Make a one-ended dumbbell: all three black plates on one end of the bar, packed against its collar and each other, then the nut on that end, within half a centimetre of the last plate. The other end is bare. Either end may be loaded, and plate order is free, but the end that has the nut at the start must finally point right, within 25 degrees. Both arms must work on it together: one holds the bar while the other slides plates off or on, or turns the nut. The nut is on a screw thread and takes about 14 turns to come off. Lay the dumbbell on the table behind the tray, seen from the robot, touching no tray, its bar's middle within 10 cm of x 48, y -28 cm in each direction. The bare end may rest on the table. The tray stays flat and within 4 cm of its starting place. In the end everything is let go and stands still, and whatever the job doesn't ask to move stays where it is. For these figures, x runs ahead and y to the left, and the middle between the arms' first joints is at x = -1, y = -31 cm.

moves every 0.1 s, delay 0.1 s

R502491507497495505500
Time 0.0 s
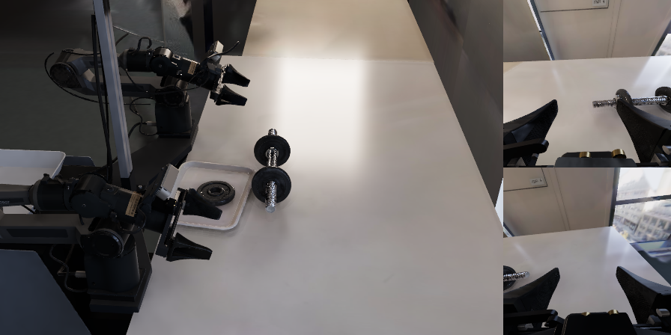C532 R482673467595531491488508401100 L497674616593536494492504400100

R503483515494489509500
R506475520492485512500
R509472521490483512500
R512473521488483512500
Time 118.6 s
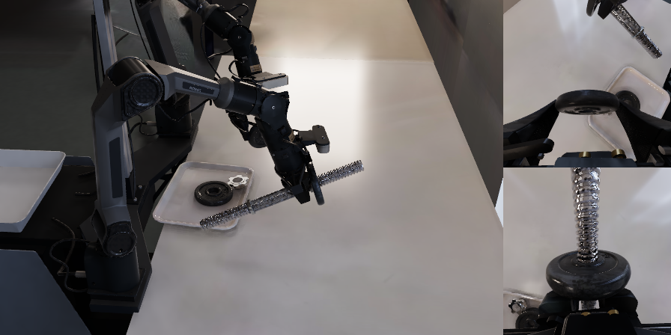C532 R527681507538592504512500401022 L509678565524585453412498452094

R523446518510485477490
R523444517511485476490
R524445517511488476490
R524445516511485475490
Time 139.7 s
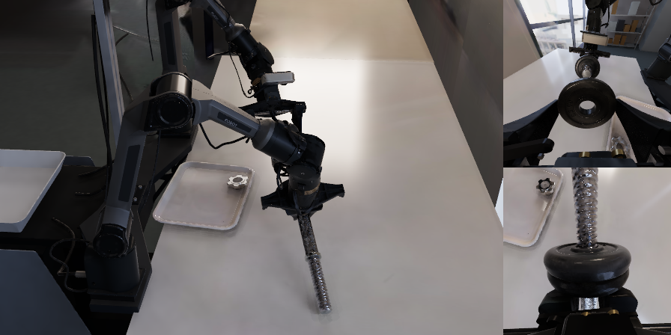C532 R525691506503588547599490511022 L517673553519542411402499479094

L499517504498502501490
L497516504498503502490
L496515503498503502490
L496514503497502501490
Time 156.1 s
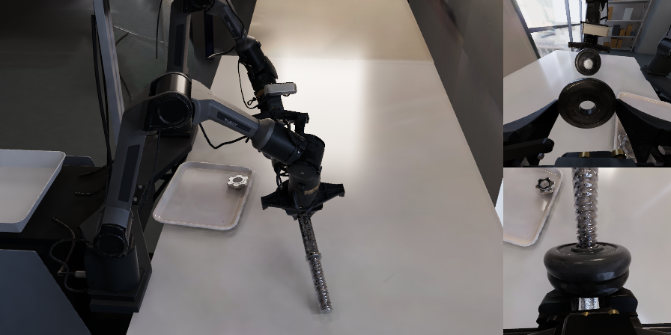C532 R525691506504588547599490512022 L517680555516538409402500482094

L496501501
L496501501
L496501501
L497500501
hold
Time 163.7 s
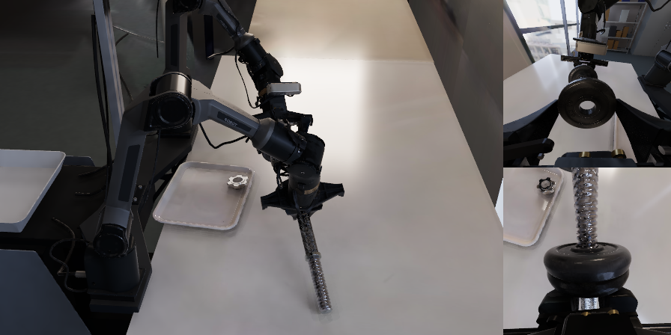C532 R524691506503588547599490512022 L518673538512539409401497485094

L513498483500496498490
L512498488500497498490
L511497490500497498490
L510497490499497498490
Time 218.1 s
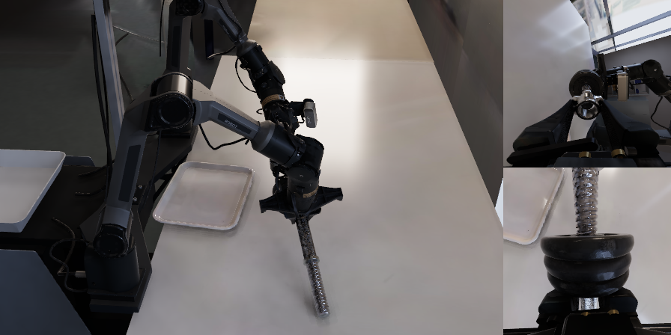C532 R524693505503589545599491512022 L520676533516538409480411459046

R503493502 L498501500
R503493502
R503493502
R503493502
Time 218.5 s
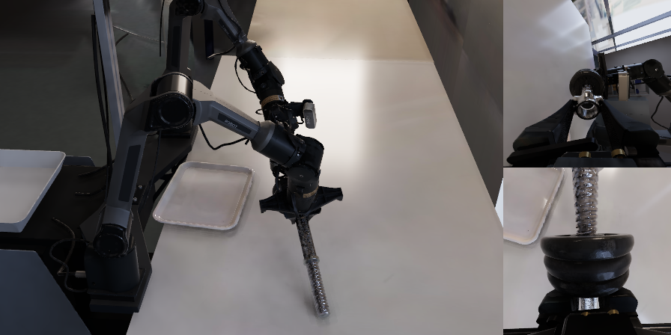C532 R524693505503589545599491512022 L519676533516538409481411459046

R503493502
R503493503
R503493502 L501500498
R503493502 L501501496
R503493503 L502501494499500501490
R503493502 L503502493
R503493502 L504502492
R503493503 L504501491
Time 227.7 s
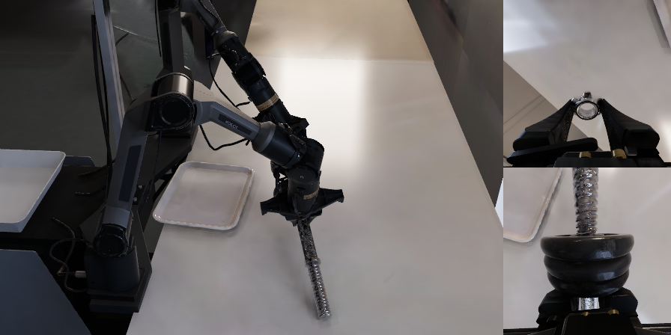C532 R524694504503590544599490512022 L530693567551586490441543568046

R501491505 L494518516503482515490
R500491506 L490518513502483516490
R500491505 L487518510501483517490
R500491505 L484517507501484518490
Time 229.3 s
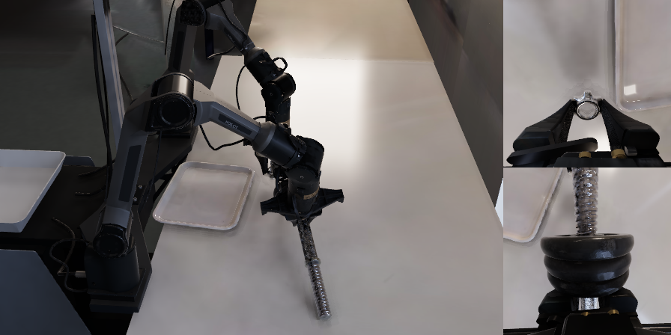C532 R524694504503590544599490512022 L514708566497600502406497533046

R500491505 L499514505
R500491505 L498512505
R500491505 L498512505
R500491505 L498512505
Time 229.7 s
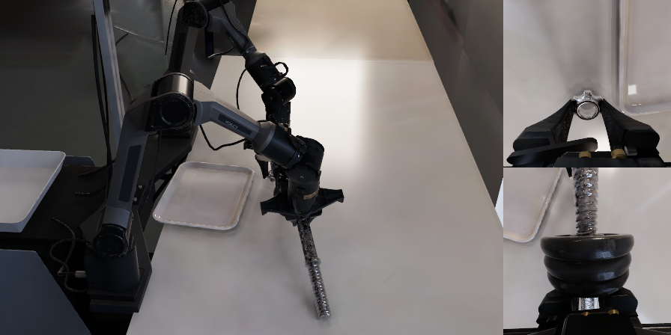C532 R524694504503590544599490512022 L515711566497600501406497533046

R500491505 L498511505
R500491505 L498509505
R500491505 L497506505
R500491505 L497505505
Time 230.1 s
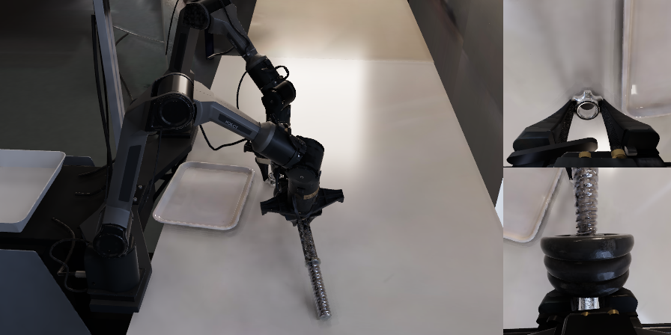C532 R524694504503590544599490512022 L515712566497600501406497533046

R501491505 L497505505
R500491505 L498505505
R500491505 L499504504
R500491505 L499503503
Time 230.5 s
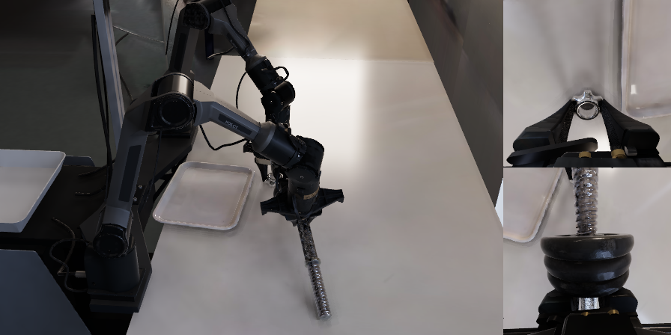C532 R524694504503590544599490512022 L514713567497600502406496533046

R500491505 L499502503
R500491505 L499502503
R500491505 L499502503
R500491505 L499502503
R500491505 L499502502
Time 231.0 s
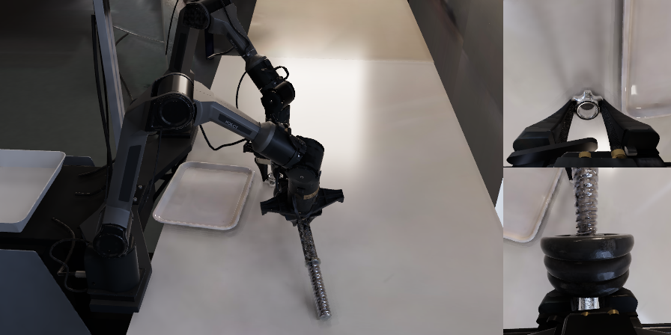C532 R524694504503590544599490512022 L514713567497600501405497532046

R500491505 L499502502
R500491505 L499502502501500500521
R500491505 L499502502501500500521
R500491505 L499501501501500500514
R500491505
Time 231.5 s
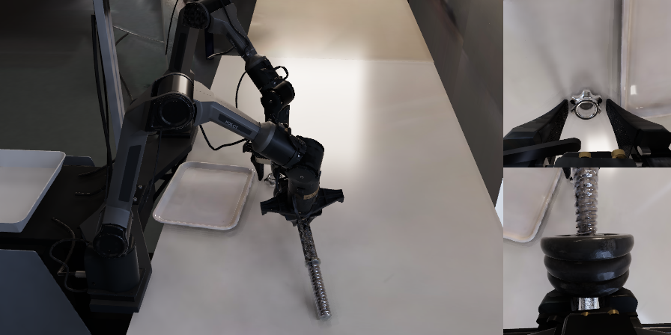C532 R524694504503590544599490512022 L514713567497600501405497532065

R500491505
R500491505
R500491505 L500498500
R500491505 L500495500
R500491505 L500496500501478500500
R501491505 L500496500501456500500
R500491505 L501496499500439499500
R500491505 L501496499500434499500
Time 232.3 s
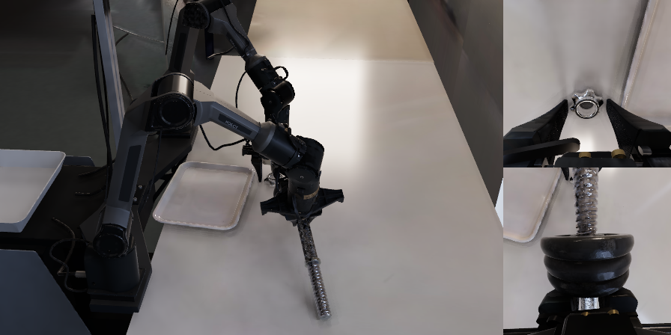C532 R524694504503590544599490512022 L514713568497600501400497494065

R500491505 L501496498500432499500
R500491505 L500496498500432499500
R500491505 L500496498500432499500
R500491505 L500496497500432499500
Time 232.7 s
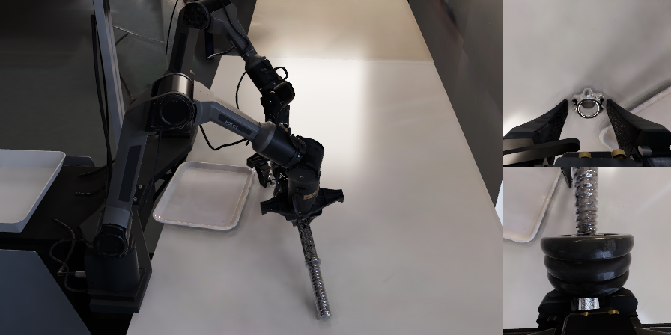C532 R524694504503590544599490512022 L514713569498600501434499425065

R500491505 L500495497501432499500
R500491505 L501495497501432499500
R500491505 L501495497500432499500
R500491505 L502495496500433499500
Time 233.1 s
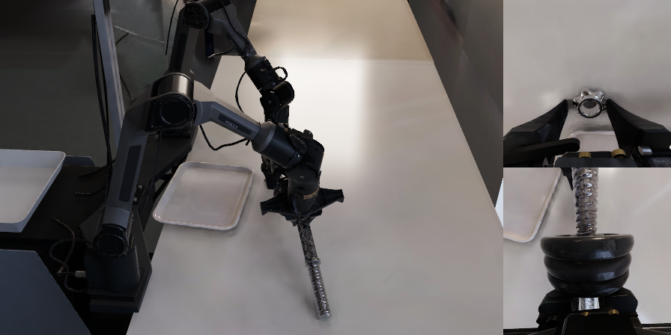C532 R524694504503590544599490512022 L513713569498600501506501400065

R500491505 L503496497500432499500
R500491505 L503496497501432499500
R500491505 L502496497501431499500
R500491505 L502496498501431499500
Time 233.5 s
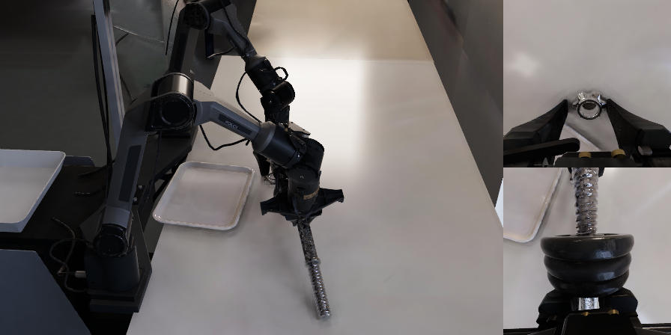C532 R524694504503590544599490512022 L513713569499600501574502433065

R500491505 L501496499500454500500
R500491505 L501496499500476500500
R500491505 L501496499500493500500
R500491505 L501496499
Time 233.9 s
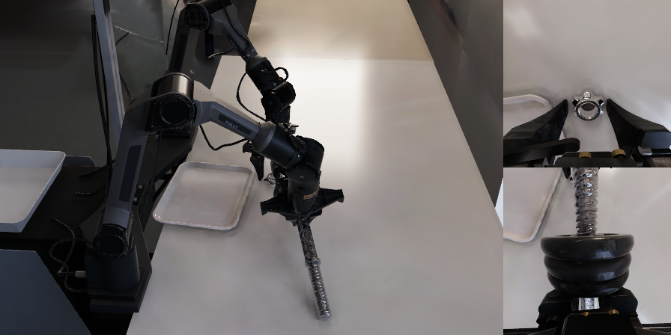C532 R524694504503590544599490512022 L513713568499600502594501466065

R500491505 L501495499
R500491505 L500496499
R500491505 L500496499
R501491505 L501496499
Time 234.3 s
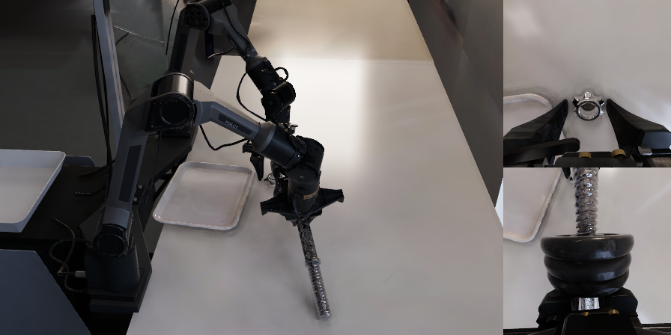C532 R524694504503590544599490512022 L513713569499600502595502467065

R500491505 L501496498
R500491505 L502497498
R500491505 L502497498
R500491505 L501498498
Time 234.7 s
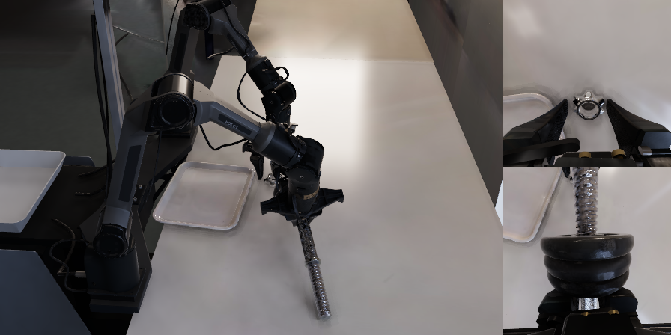C532 R524694504503590544599490512022 L513712568498600502595502467065

R500491505 L501498499
R500491505
R500491505 L500502499
R500491505 L499506499
R501491505 L499506499
R500491505 L500506499
R500491505 L499506499500500500465
R500491505 L499506499500500500465
R500491505 L499505499500500500480
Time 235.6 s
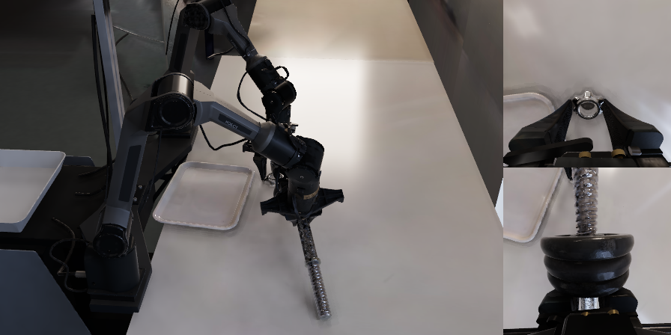C532 R524694504503590544599490512022 L513712568499600502595502467046

R500491505 L499505499500500500486
R500491505 L499505500500500501485
R501491505 L499505500500500501485
R500491505 L499489499500503497490
R500491505 L499472498500507493490
R500491505 L500467497500511488490
R500491505 L502465496499513484490
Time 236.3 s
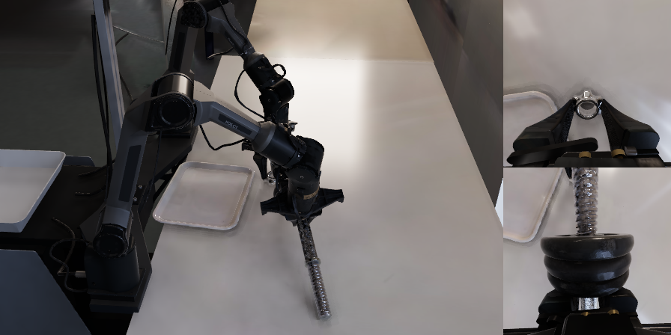C532 R524694504503590544599490512022 L513709568502600502593499464046

R500491505 L502469496498514482490
R500491505 L503472496497514481490
R500491505 L504474494496515481490
R500491505 L504475493495515481490
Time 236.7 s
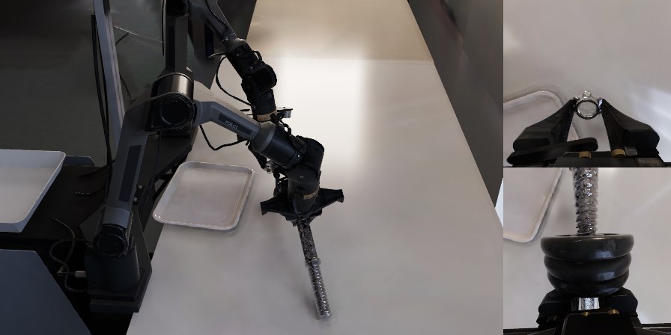C532 R524694504503590544599490512022 L513700567522598498584480449046

R500491505 L504476493494515482490
R500491505 L504477492493516482490
R500491505 L503478491492516482490
R500491505 L503478490492517482490
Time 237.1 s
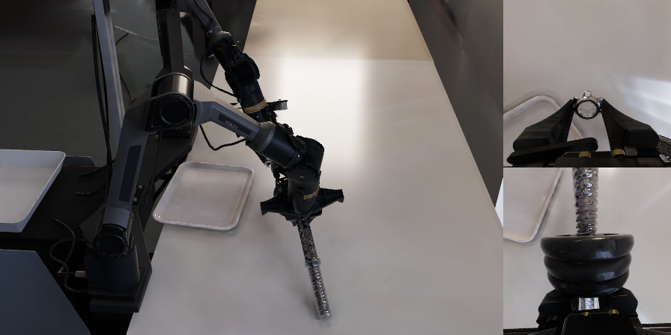C532 R524694504503590544599490512022 L513696565538592487569463438046

R500491505 L503479489491517483490
R500491505 L503479489491517484490
R500491505 L503479488491518484490
R500491505 L503478488491519484490
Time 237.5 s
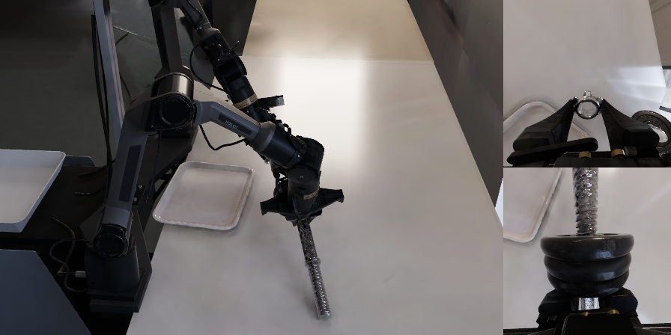C532 R524694504503590544599490512022 L513692563547584472551448431046

R500491505 L503478489491519484490
R500491505 L503477489490520484490
R500491505 L502477489490520484490
R500491505 L502476488491521485490
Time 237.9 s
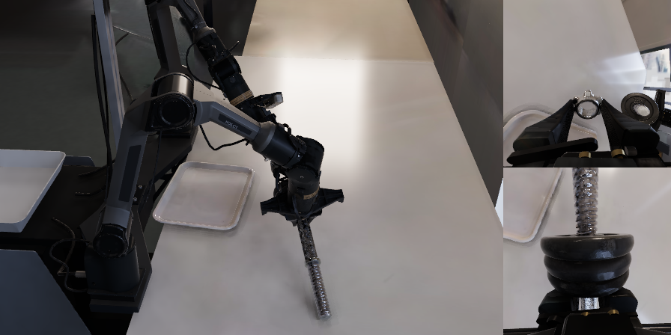C532 R524694504503590544599490512022 L514689560552573455528436429046

R500491505 L501476487491521486490
R500491505 L499476487491521486490
R500491505 L499476488491521486490
R501491505 L499476489491521486490
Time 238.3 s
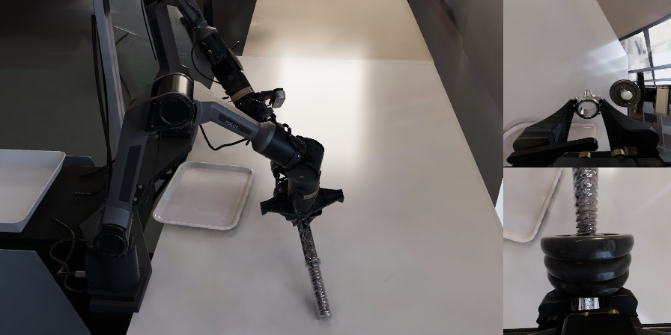C532 R524694504503590544599490512022 L514684557548562438505427432046

R500491505 L498478489492522486490
R500491505 L497481489493522487490
R500491505 L497482490494522487490
R500491505 L498481490494522486490
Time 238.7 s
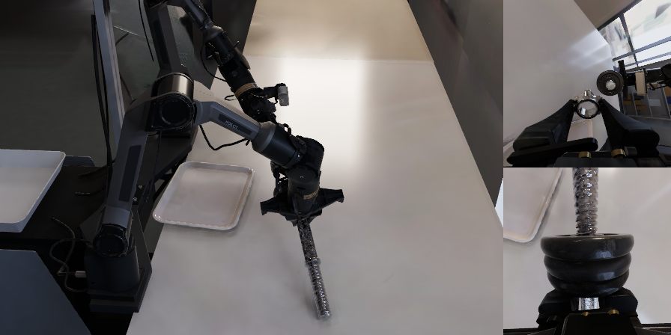C532 R524694504503590544599490512022 L513680554538552423481423439046

R500491505 L500478489494522486490
R500491505 L501477489493522485490
R500491505 L500477490493522486490
R501491505 L499478491494522486490
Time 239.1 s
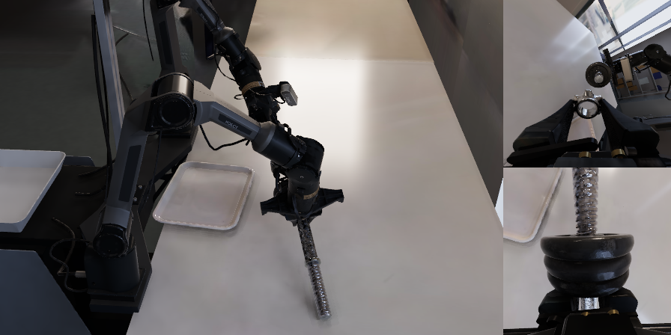C532 R524694504503590544599490512022 L513676551524543413460423451046

R500491505 L500482494495515489490
R500491505 L501486496497508492490
R500491505 L502490498498504495490
R500491505 L504490498498502496490
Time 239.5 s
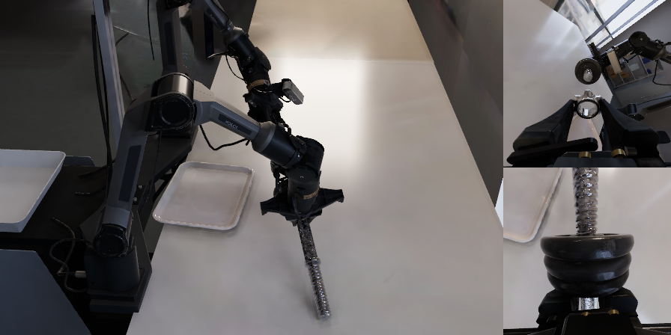C532 R524694504503590544599490512022 L512674549515540409449424459046

R500491505 L504490499498501496490
R500491505 L504490499498501496490
R500491505 L503492499498501497490
R500491505 L502493499
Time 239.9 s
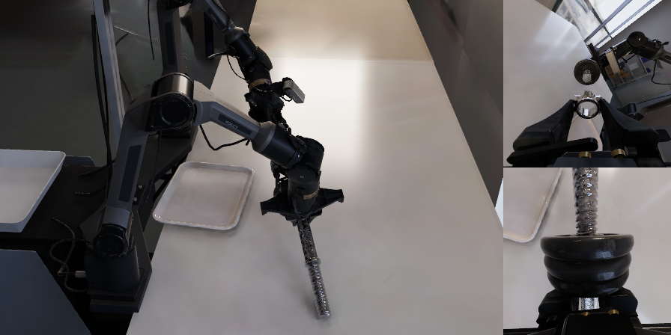C532 R524694504503590544599490512022 L513673549515538409448425460046

R500491505 L501496499
R501491505
R500491505
R500491505
R500491505 L504501493499497507490
R500491505 L508503485497494514490
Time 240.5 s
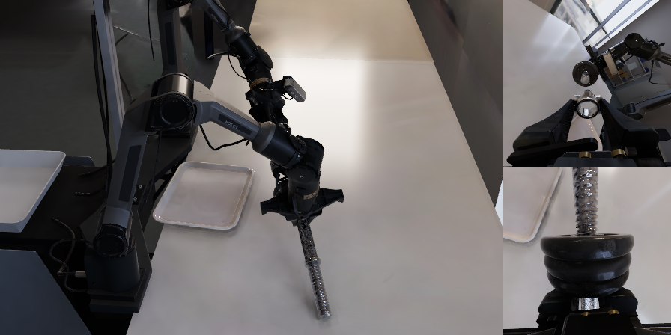C532 R524694504503590544599490512022 L513672549515537408447425461046

R500491505 L511506479496491521490
R500491505 L513510478496490524490
R500491505 L514511479497490523490
R500491505 L513511481498491520490
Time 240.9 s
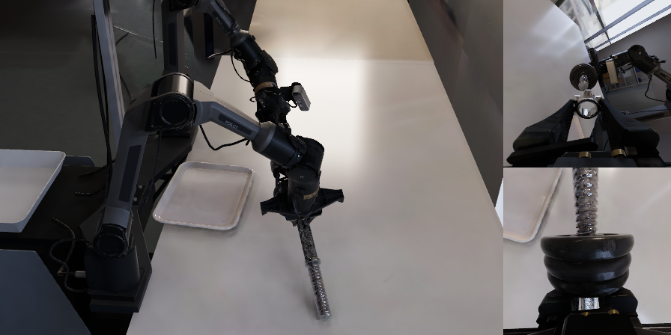C532 R524694504503590544599490512022 L516673542514535407468413462046

R500491505 L511510484498492516490
R500491505 L508510487499494511490
R500491505 L506510489500495507490
R500491505 L505509490501496505490
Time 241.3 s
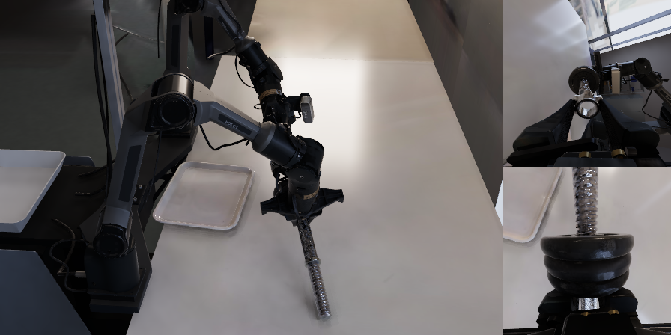C532 R524694504503590544599490512022 L518675537514535407481409463046

R500491505 L504508493501497504490
R500491505 L504508494501497503490
R500491505 L504508493501497503490
R500491505 L504509492501498503490
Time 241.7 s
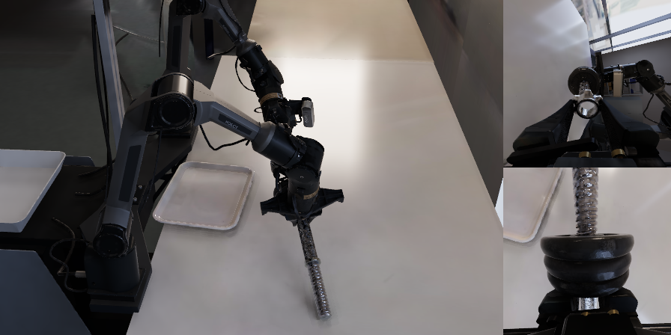C532 R524694504503590544599490512022 L518675535515535407484409463046

R501491505 L504508494501498503490
R500491505 L504507496502498502490
R500491505 L503506498502498502490
R500491505 L502505499502498502490
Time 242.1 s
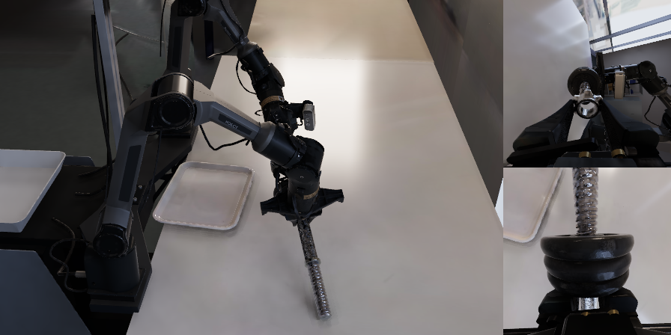C532 R524694504503590544599490512022 L519676533515535407484408463046

R500491505 L502506500501498502490
R500491505 L502506500
R500491505 L501505500
R500491505 L501503500
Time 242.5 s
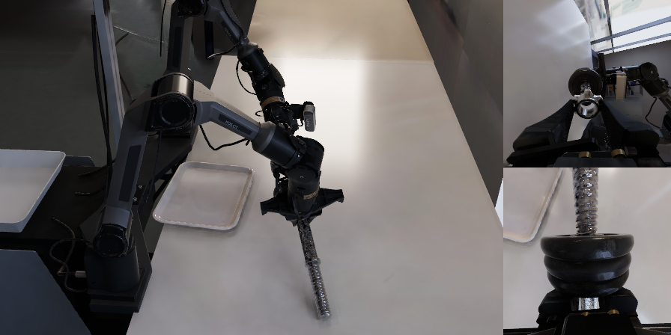C532 R524694504503590544599490512022 L519677533515536408486409462046

R500491505
R501491505
R501491505
R500491505
R500491505 L500501498
R500491505 L500501497
R500491505 L500501496
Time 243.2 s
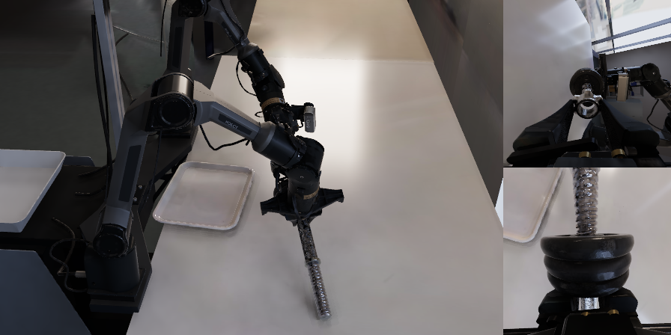C532 R524694504503590544599490512022 L519678533516536408487409462046

R501491505 L501501495
R501491505 L502500494
R500491505 L501501493
R500491505 L500501494
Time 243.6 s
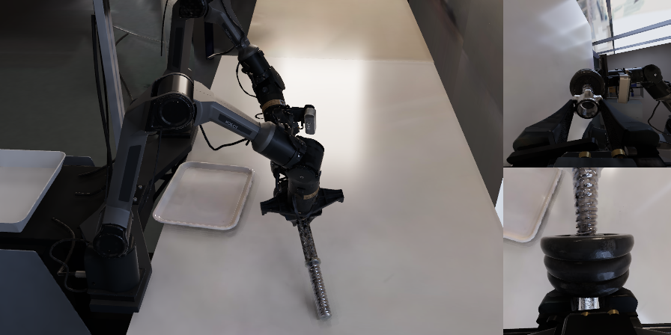C532 R524694504503590544599490512022 L520678531516536408488408462046

R500491506 L500502494500501500490
R501491506 L500502495
R500491506 L499501496
R500490507 L498501497
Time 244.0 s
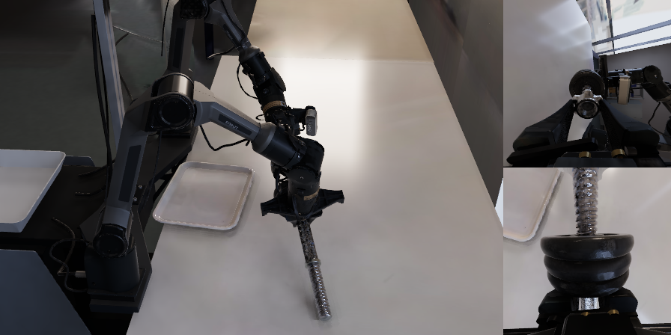C532 R525694504504590544599490512022 L521678531516536408488408462046

R500490508 L498501497
R500490508 L498501497
R500490508 L498501497
R500490508503499500490 L499500497
R500490508503499500490 L499500498
R500490508503499500490 L498500498
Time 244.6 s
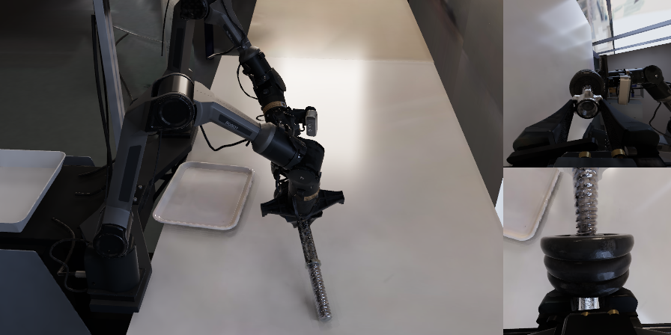C532 R525694503504590544599490512022 L521679530516536408488409462046

R500489509503499500490 L498500499
R500489509503500500490
R500489509504500500490
R500489509504500500490
R500489509504500500490 L499499499
R500489509504500500490 L499500498
R500489509504500500490 L500500498504508479490
R500489510504499500490 L500500498507516457490
R500489510504499500490 L500500498510522441490
R500489510504500500490 L500500499511524436490
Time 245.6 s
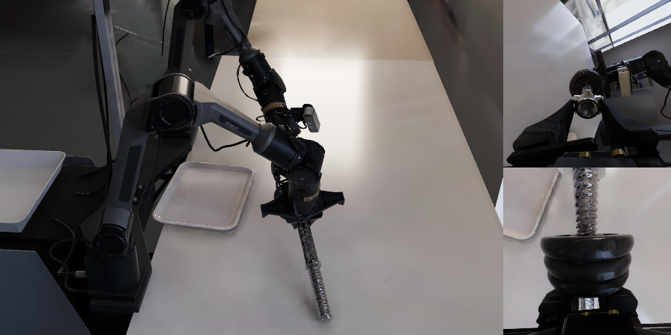C532 R525694503503590543599491512022 L521679530516536408451422461046

R500489510504500500490 L500500500511524435490
R500488510504500500490 L501500500511525435490
R500488511504500500490 L501500500511525436490
R500488511504500500490 L501500500510524436490
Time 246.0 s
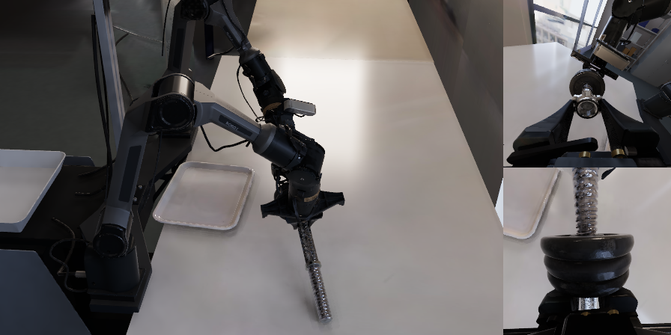C532 R525694502503590543599491512022 L521678529515537408404483477046

R500488511504500500490 L501500500511525435490
R500488511504499500490 L501500500511525435490
R500488511504499500490 L501500501511524435490
R499488511504499500490 L501499501511525435490
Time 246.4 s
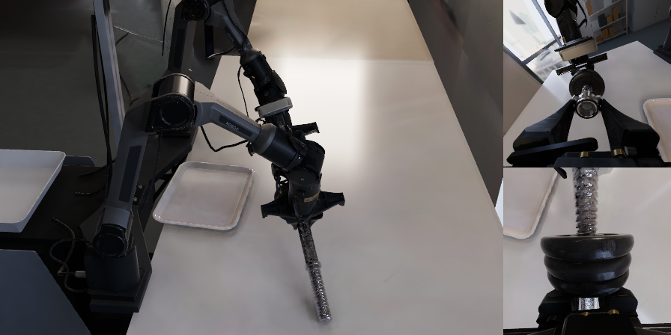C532 R525695502504590543599491511022 L521678528515537408411545504046

R499488511504499500490 L501499501511525435490
R499488512504499500490 L502499501511525435490
R499488512504499500490 L502499501510525435490
R499488512504499500490 L502498501510524435490
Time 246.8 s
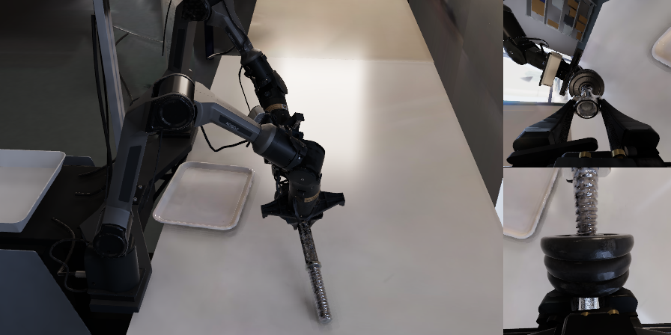C532 R525695502504590543599491511022 L520678528515538409479591535046

R499488511504499500490 L502498500510524435490
R499488511504499500490 L501497500510524435490
R499488512504499500490 L501497500511524435490
R499488512504499500490 L501497500511525435490
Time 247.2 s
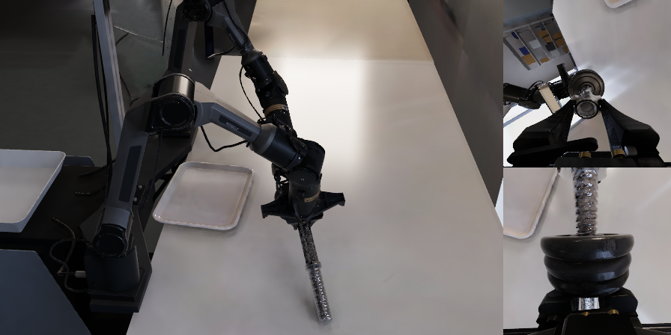C532 R525695502504590543599491511022 L520679528515538409546579541046

R499488512504499500490 L500496503507517456490
R499488512504499500490 L500495506504509476490
R499488511504499500490 L500494507501503492490
R500488511504500500490 L500493509500501497490
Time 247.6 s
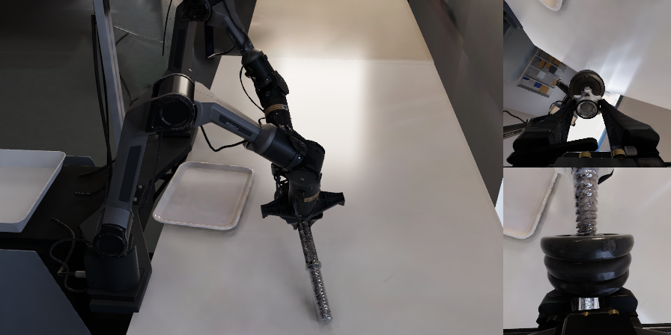C532 R525695503503590543599491512022 L519679528515538409583546533046

R500488511504500500490 L500492511
R500488510504500500490 L499493511
R500489509504500500490 L500493509
R500489508503500500490 L500494507
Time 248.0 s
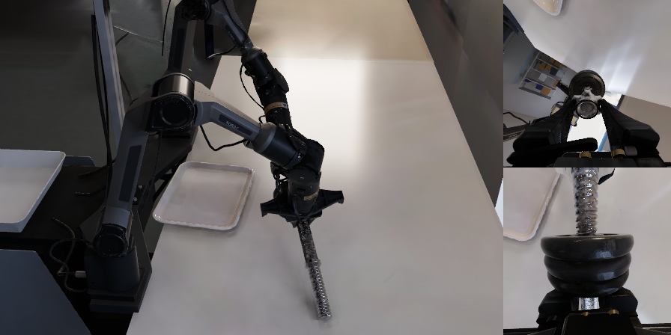C532 R524694504503590544599491512022 L519679530514539409583545532046

R501489507503500500490 L500494506
R501490506 L500495506
R501490505 L500495505
R501491505 L501496505
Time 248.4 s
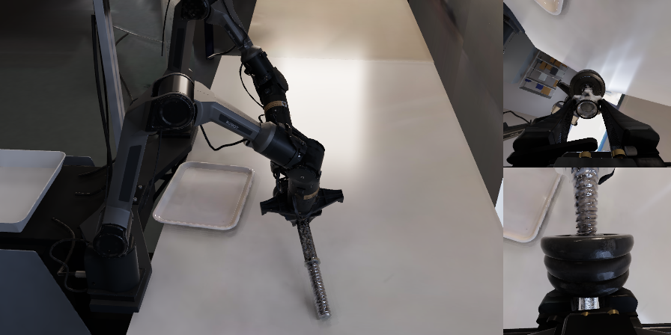C532 R524694505502589545599491512022 L519678530515538409584545532046

R502492504 L501498503
R502492503 L501499502
R502492502
R502493502
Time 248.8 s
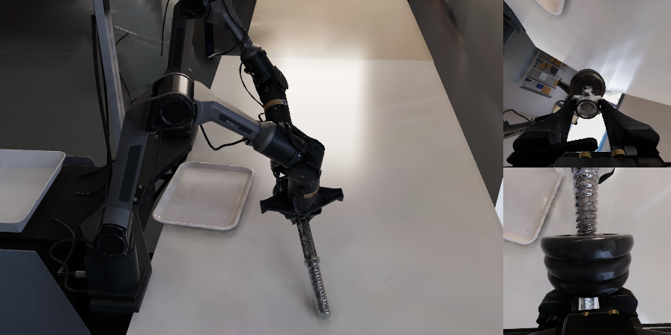C532 R524693505502589545599491512022 L519677531515538409583545532046

R502493502
R502493502
R502493502 L500499503
R502493502 L500498506
R502493501 L499497508
R502493500 L500498506
R502494498 L500499504
R503495496 L501500503
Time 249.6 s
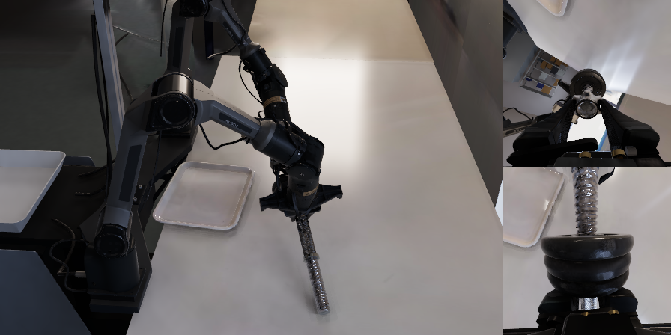C532 R524693507502589547599491513022 L518676532514538408583545532046

R503495496 L501500502
R504496496 L502500502
R504496496 L502501502
R504496496 L502501502
R504496495 L502501502
R504496495
R503496495
R503496495
R503496495
R503496495 L501502498
R503497495 L502503495
R503497495 L502504493
R503496495 L502504493
R503496495 L502504493500499500540
